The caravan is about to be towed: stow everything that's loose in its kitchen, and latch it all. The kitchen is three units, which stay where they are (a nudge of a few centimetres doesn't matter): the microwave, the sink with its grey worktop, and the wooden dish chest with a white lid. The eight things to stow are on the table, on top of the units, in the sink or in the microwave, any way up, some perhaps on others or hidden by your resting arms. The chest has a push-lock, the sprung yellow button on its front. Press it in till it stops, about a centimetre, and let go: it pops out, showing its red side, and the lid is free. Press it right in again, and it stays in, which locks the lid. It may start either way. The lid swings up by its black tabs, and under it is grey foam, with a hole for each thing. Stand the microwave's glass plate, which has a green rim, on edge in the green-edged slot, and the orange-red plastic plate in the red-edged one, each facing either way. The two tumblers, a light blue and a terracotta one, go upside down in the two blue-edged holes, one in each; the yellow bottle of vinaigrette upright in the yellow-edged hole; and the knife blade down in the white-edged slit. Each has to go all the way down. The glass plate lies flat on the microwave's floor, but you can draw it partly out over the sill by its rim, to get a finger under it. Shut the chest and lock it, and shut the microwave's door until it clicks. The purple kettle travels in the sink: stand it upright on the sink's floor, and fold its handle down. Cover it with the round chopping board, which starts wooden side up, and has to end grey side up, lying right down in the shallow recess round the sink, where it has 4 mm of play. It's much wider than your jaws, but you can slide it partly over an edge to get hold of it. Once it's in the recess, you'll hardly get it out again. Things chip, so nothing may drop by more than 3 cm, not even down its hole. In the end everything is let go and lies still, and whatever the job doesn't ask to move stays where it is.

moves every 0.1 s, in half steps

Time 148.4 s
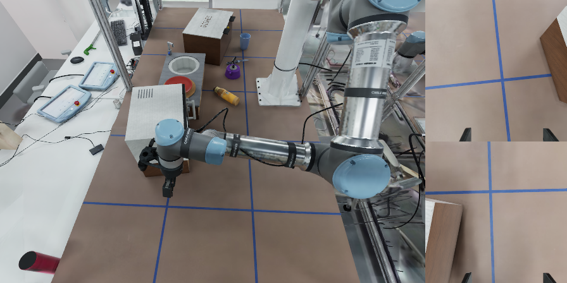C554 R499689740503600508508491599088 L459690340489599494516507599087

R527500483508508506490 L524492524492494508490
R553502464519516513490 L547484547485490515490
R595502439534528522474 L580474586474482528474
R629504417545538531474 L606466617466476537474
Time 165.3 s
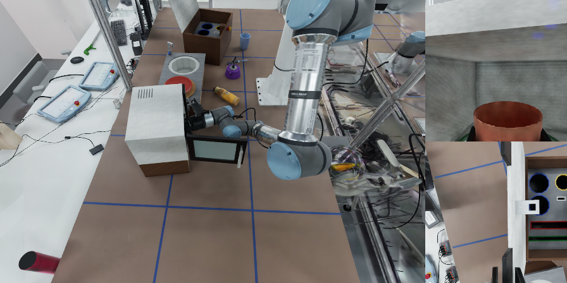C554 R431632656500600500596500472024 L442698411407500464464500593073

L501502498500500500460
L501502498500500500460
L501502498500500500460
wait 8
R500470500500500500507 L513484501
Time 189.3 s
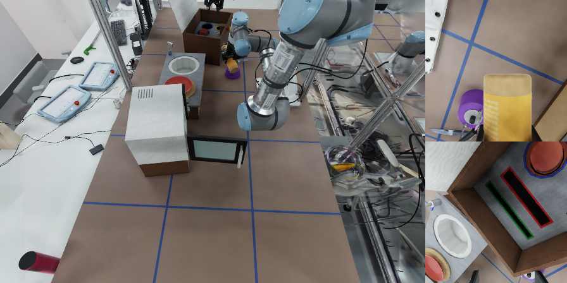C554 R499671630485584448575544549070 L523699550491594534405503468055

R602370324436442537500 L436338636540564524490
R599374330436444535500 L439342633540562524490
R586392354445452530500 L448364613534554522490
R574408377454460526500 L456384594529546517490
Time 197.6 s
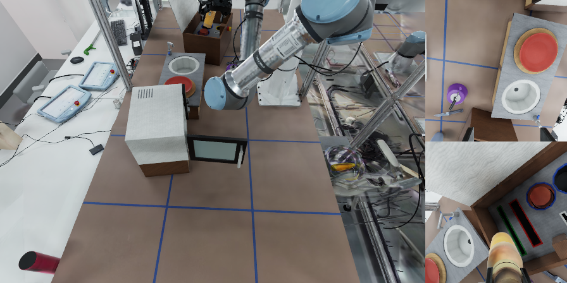C554 R502655646468591472566542563037 L496626519483594529402487485082

R557540722547504453490 L446330356501478513500
R567544715544502450490 L448326361504480515500
R564548688536500453490 L448324361510480517500
R560552666532498457490 L448324361512480518500
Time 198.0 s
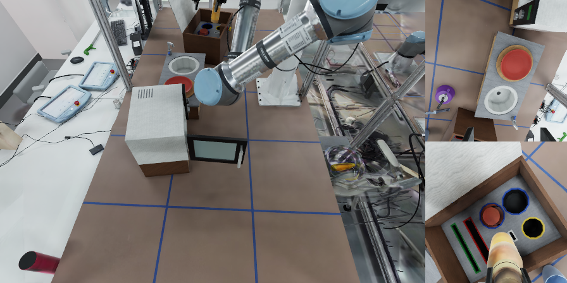C554 R509660671487599491572516567037 L489605502475593528405481476082

R547570626523498467490 L450350345512482523500
R537584595518498475490 L451376330512482527500
R525594563511500485490 L463452322507486529500
R517600540507500490490 L473520320502490529500
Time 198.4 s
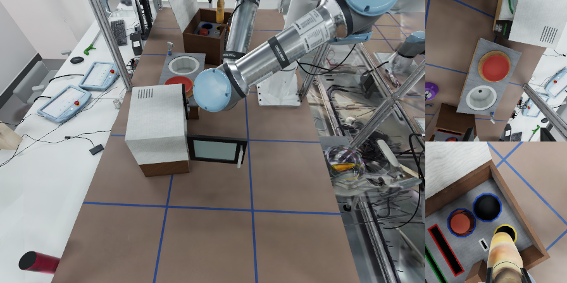C554 R513669684498600499573502569037 L483591482463588530409473468082

R510576522504500495490 L489588338498494530500
R507554514 L498636355493498525500
R503532508 L507668374491500525500
R502516505 L514686388488504521500
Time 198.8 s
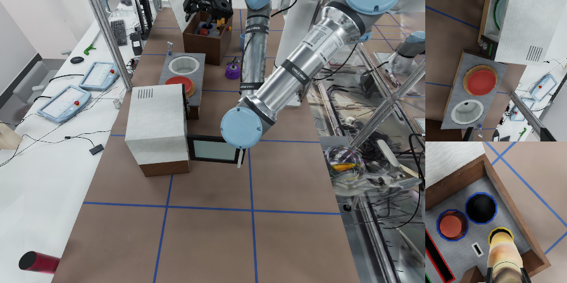C554 R514676686499600500572500569037 L482605463453584528413462468082

R503508503 L519696397488504521500
R501506503 L520698400487504520500
R501504503 L521700402487504520500
L521700402487504519500
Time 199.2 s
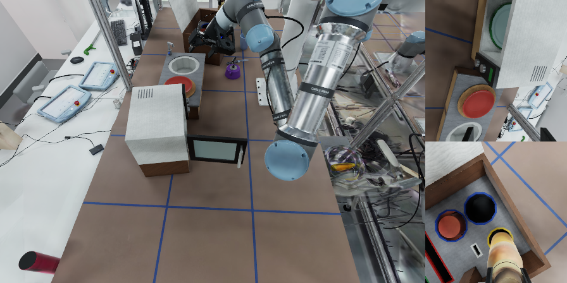C554 R514677686500600500573500569037 L483629451446581524416453471082

L521702402487506519500
L521702402487506519500
L519704401487504519500
L516706400486502516500
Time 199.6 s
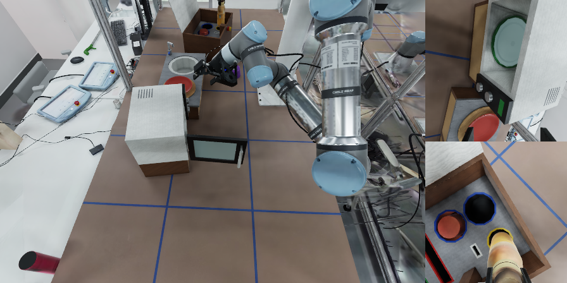C554 R515677686500600500573500569037 L485654440441578521420445476082

L509706399484498512500
L502708400483496508500
L485708406479486497500
L468708409476480490500
